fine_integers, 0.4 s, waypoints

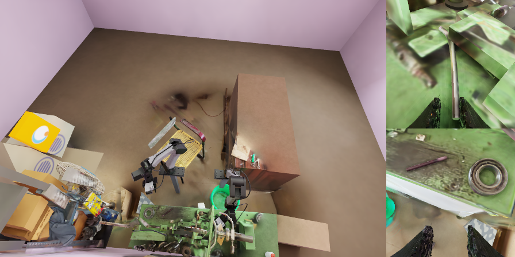R 204 -323 148, 59 22 -77, 35 -94 0, 31. L 398 112 12, 62 -69 -38, -73 -68 5, 18. Camera 468 -17 1470, -52 -4 -85, -7 100 0
20389,-32300,14801,-28022,-5057,-10047,3100,39770,11244,1243,21034,-8649,13723,1847

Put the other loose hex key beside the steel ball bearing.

20431,-32353,14896,-28033,-5030,-9971,3024,41339,9213,1111,20517,-9121,13824,1944
